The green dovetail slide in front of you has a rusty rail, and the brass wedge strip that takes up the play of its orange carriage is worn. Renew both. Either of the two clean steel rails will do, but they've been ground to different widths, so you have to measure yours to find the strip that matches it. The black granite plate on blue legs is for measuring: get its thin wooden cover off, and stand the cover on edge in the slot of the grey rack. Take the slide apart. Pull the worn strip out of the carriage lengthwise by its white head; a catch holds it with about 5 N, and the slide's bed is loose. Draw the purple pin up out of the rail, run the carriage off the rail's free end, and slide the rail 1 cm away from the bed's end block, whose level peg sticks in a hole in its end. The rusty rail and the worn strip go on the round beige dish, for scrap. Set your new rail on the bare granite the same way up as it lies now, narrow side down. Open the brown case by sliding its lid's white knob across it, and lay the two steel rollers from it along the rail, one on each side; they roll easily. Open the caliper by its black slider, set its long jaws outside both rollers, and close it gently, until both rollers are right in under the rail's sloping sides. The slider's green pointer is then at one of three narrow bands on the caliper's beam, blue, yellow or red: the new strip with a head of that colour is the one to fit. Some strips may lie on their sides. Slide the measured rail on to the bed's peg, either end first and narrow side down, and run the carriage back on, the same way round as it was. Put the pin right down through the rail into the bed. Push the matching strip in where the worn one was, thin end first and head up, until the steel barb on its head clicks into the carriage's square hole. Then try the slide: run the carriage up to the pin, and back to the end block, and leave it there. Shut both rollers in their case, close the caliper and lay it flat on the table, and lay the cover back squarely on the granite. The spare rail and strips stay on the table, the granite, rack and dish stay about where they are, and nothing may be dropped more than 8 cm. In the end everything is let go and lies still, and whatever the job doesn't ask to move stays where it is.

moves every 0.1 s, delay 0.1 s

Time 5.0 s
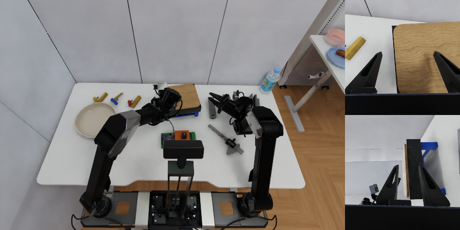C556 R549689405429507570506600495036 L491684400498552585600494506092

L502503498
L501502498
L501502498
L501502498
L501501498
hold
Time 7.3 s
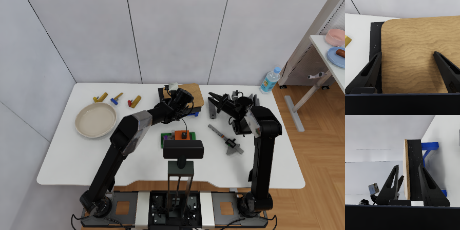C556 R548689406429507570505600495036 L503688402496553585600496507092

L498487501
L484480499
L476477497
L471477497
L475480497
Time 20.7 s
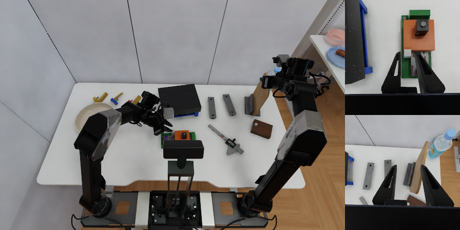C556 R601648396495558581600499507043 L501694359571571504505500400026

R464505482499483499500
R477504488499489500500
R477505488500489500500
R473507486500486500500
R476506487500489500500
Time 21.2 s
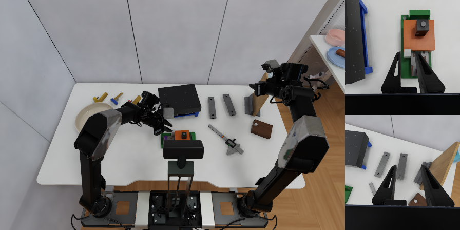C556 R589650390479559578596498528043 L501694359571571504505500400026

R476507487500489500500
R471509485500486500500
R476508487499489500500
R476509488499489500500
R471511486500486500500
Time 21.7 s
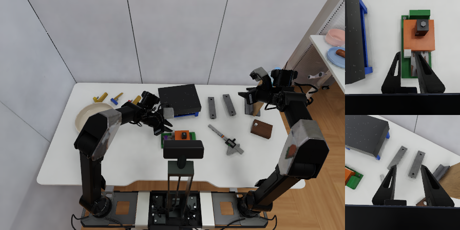C556 R576655383462561570587498549043 L501694359571571504505500400026

R475510487500488500500
R475510486500488500500
R471510485500486500500
R475509487499489500500
R475510488499489500500
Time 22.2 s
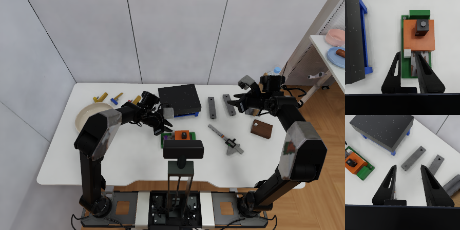C556 R563660377448562559574498567043 L501694359571571504505500400026

R472512486500486500500
R476511487500488500500
R476512487499488500500
R472513485500486500500
R476512488500488500500
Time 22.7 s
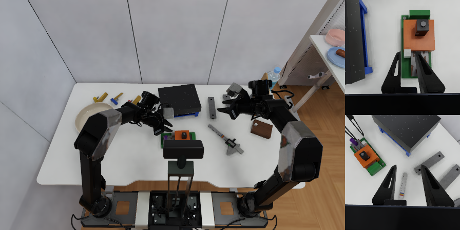C556 R553665371439562549561498579043 L501694359571571504505500400026

R476514488499488500500
R472516486499486500500
R476514488499488500500
R476515488498488500500
R474517487499486500500
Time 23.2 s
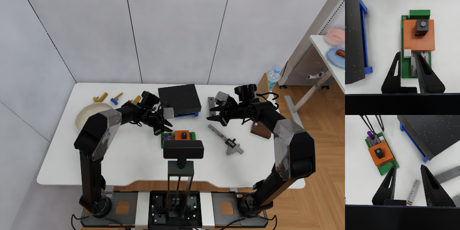C556 R540672364430563532540498592043 L501694359571571504505500400026

R477516488499488500500
R478518488498488500500
R475520487499486500500
R479518489499489500500
R482517490498490500500
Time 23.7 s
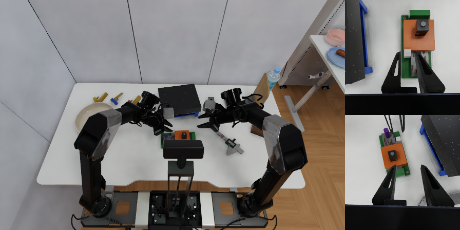C556 R529681359425564516519499598043 L501694359571571504505500400026

R483514491499490500500
R483514491499491500500
R487512493499493500500
R490508495500494501500
R491507496500495500500
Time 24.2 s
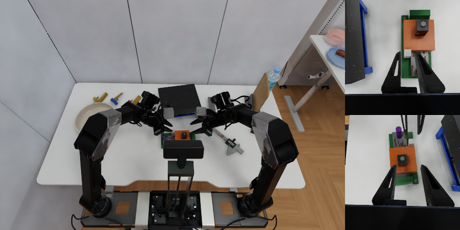C556 R522687355423564504505500600043 L501694359571571504505500400026

R492506497500496500500
R493505497500496500500
R494504498500496500500
R493503497500496501500
R493504497500497501500
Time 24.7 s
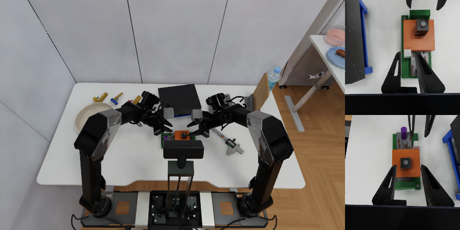C556 R518690353424564499498499600043 L501694359571571504505500400026

R495503498
R497501499
hold
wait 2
R496507499 L502507499
R494513498499500500500 L504513499
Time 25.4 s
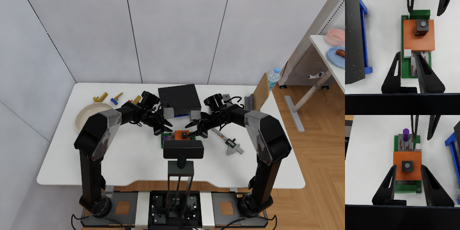C556 R517690353423564497496499600043 L501694359571571504505500400026

R493516497 L504517498
R494514498 L502516498498500501500
R496511499 L501513499
R498510499 L500510500
R499509500 L500510499
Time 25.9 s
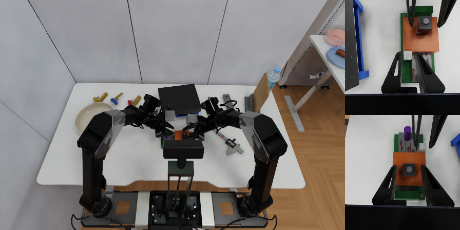C556 R514696352423564497495500600043 L502699359571570503504501400026

R499509500 L500509499
R498508500499500499500 L500509499
R498507499 L500508499
R499504500499500499460 L500505499499500501474
R500502500500500500460 L500503499499500501474
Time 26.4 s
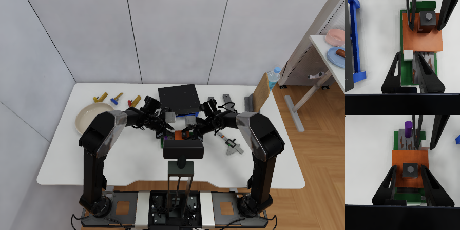C556 R513700352423564496495500600036 L503702359571570503504500400020

R500501500500500500471 L500502500500499501486
R500500500500500500480 L500502500500499500487
R501500500499500500480 L500502499500500500487
R500500500500501500480
hold
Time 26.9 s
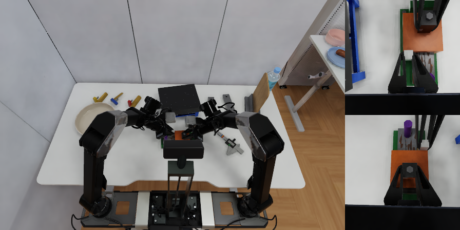C556 R513700352424564496495500600022 L503702359571570503505500400014

hold
hold
hold
L494501500
L488500500
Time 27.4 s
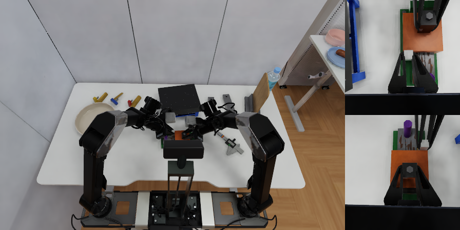C556 R513700352423564496495500600022 L503702359571570503504500400014

L480500501
L473500501
L465501501499498502490
R505501502 L458500502499497503490
R505501502 L458500503499496502490
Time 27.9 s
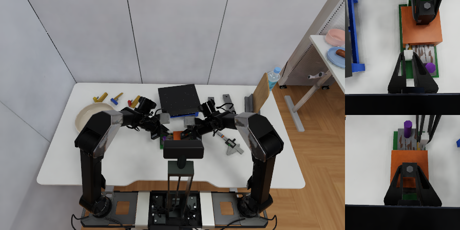C556 R512700351423564496494500600022 L495702358572569502502501400014

R502501502 L463498502499497501490
L476498502
L481495508
L483493513
L483493516
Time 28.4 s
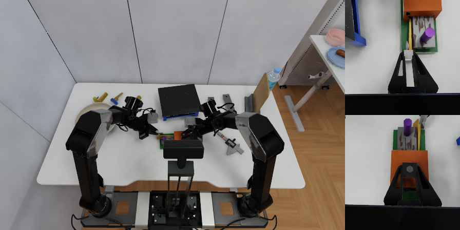C556 R512700351423564496495500600022 L483702359570571502503499400014

L489494513
L492484509
L492474509
L494478509503499498490
L497487507503499498490
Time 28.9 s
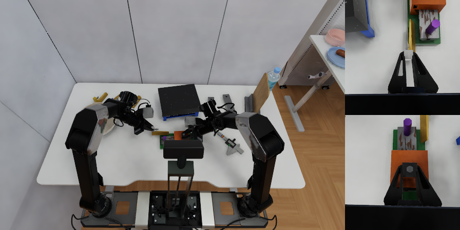C556 R513700352423564496495500600022 L478698363569572501504498400014

L498493503
L498494502
L498495502
L498495502
L499495502
L500496501
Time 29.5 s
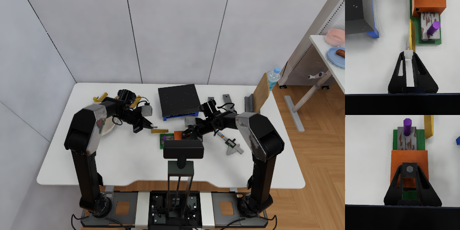C556 R513700352423564496495500600022 L477697364570571503505499400014

L500497501
hold
hold
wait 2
L488500501500493500490
L475500501500487500490
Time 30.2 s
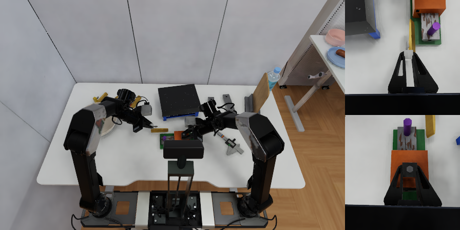C556 R513700352423564496495500600022 L477696364570571503505500400014

L465499501500482501490
L464496501501481501490
L464493502502482501490
L464492502502482501490
L464492502501481500490
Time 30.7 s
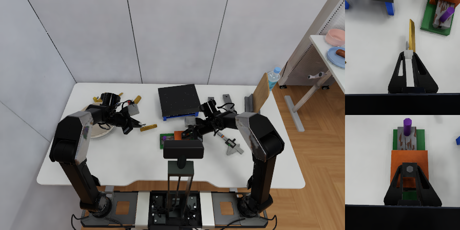C556 R513700352423564496495500600022 L462694365566571523534499406014

L464492502501481500490
L464492502501481501490
L464491502502481501490
L465491502502481501490
L464492502501481501490
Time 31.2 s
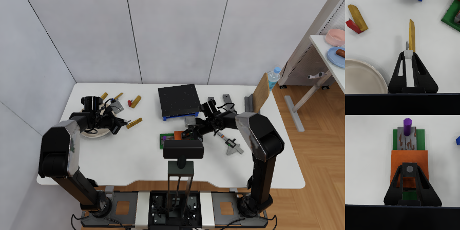C556 R513700352423564496495500600022 L445691366556571543562500421014

L465493502501481501490
L464495502501481501490
L464496502501481501490
L464498502501481501490
L478499501501489501490
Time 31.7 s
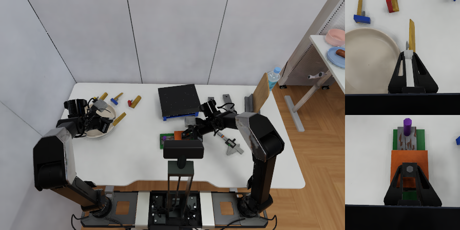C556 R513700352423564496495500600022 L430688368540571558581501442014

L481502500500490500490
L479504500500489500490
L477505500500488501490
L486504500500492501490
L489503500500494500490
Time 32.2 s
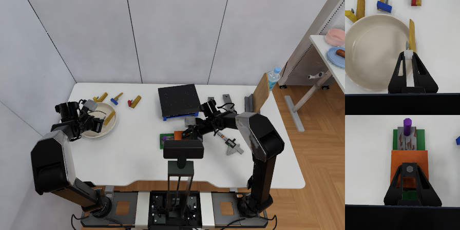C556 R513700352423564496495500600022 L418689368527571565592502460014

L489504500500494500490
L489504501500494500490
L491504500500495500490
L491504500500495501490
L491504500499495501490
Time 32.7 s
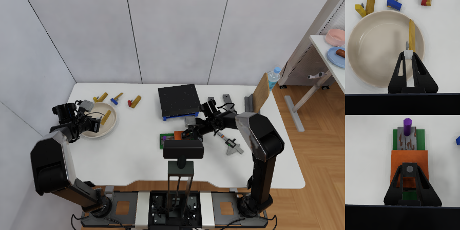C556 R513700352423564496495500600022 L414689369522570568595502468014

L491504500499495500490
L493503500500496500490
L496503500
L499504500
L499503500
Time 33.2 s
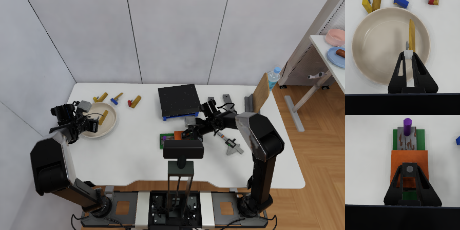C556 R513700352423564496495500600022 L411690369518570569596502472014

L499502500
L499502500
L499502500
hold
L500511501
L500520503
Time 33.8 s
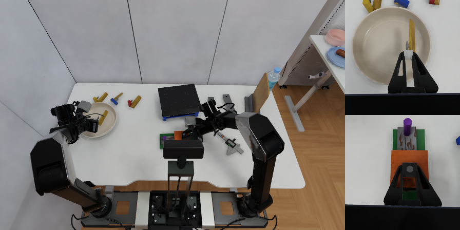C556 R513700352423564496495500600022 L411690369517570570596503473014

L500518501
L500518501
L500516503
L500516502
L500516501
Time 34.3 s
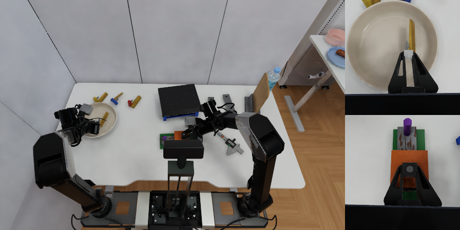C556 R513700352423564496495500600022 L410696370517569570596504474014

L500510501
L500508501
L501508500
L501509500
L501510500
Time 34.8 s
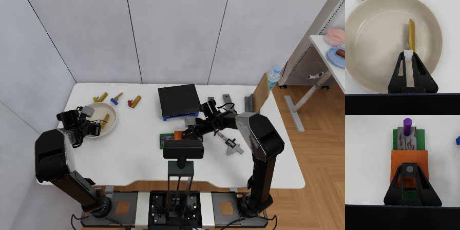C556 R513700352423564496495500600022 L410702370517570570596503474014

L501510500
L501507500499500500517
L501503500499500500517
L501501500500501500514
hold
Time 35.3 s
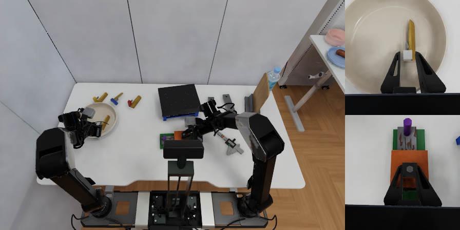C556 R513700352423564496495500600022 L410704371517570569597503474028

hold
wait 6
L499487500
L498473500
L511461500504505499500
L525456498507510498500
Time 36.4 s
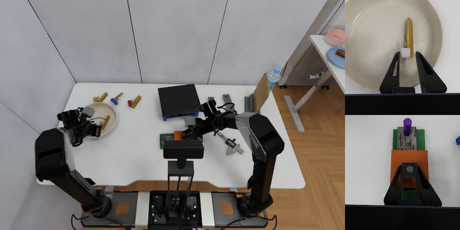C556 R513700352423564496495500600022 L411701369518572567596500473029

L533464493507513497505
L534469493507513497505
L530476492506512497500
L533481491506512497500
L535485490505512496500
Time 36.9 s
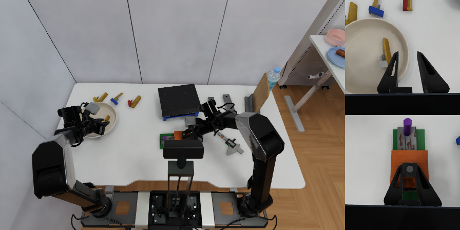C556 R513700352423564496495500600022 L425688367536565567589498455034

L534488490505512496500
L534491490505512496500
L536492489505513496500
L535494489504512496500
L535496489504512496500
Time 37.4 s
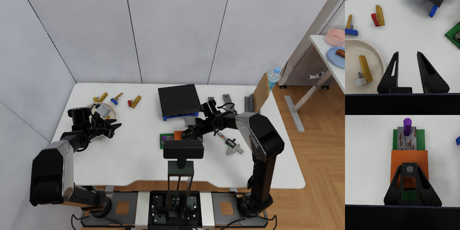C556 R513700352423564496495500600022 L441685362553558562578496438034

L537497488505513496500
L536498488504512496500
L536500488504512496500
L538502488504513495500
L535504488504513496500
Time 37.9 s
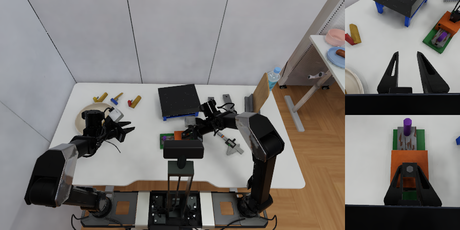C556 R513700352423564496495500600022 L458684357568549555564496423034

L534509488503513496500
L535513488503513496500
L532514489502512497500
L528517490501511497500
L525516492501510497500
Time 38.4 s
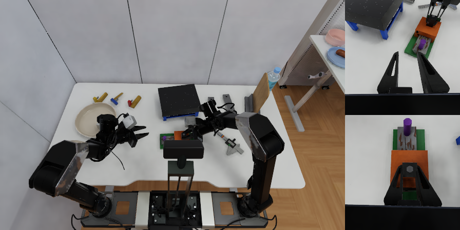C556 R513700352423564496495500600022 L474687353581540543547499412034

L521517492500509498500
L516514494500506498500
L512511495500505499500
L511510495500505499500
L510508497500504499500
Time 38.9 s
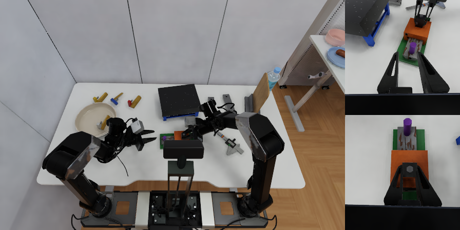C556 R513700352423564496495500600022 L482692350587536534537500407034

L508507497500503499500
L507506497500503499500
L507505497500503499500
L507506497500503499500
L506505497500503499500
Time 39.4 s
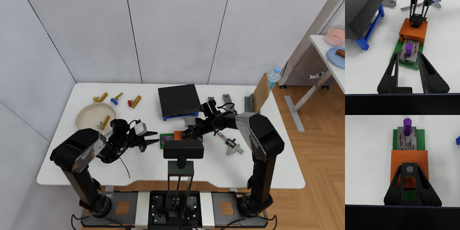C556 R513700352423564496495500600022 L485695349589535531533501405034

L504503498
L502501499
hold
hold
L506505501
L510509503
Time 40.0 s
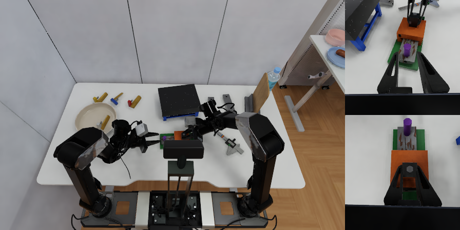C556 R513700352423564496495500600022 L486696349590534529531500405034

L511513502
L508512502
L507509502
L507506503
L508505503
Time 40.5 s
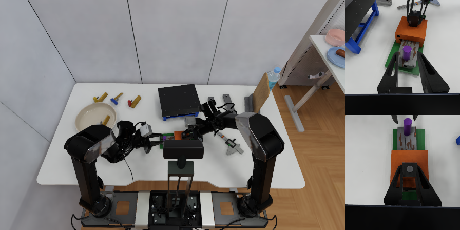C556 R513700352423564496495500600022 L490700350590534528530500405034

L508504503
L508503504
L506502503
L504500502501500500466
L502499502501499500466
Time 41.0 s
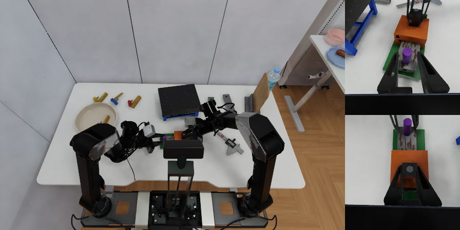C556 R513700352423564496495500600022 L493702350590534528530499405034

L501498502501499500479
L501498501501500500485
L501499501500500500485
L501498501500500499485
L501498501
